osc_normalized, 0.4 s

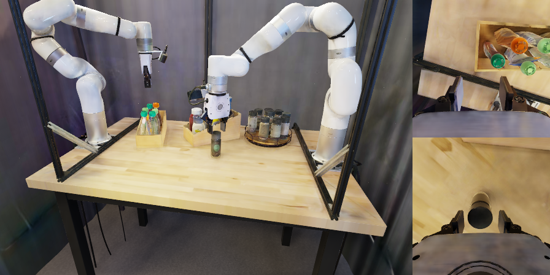R -49 -62 128, 0 0 -100, 64 -77 0, 56. L 214 345 257, 0 0 -100, -95 -31 0, 49. Camera -1010 -186 502, 91 16 -39, 17 -98 0

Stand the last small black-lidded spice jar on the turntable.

[0.001, 0.010, -0.099, 0.001, -0.001, 0.004, -0.20, 0.000, 0.000, 0.000, 0.000, 0.000, 0.000, -0.11]
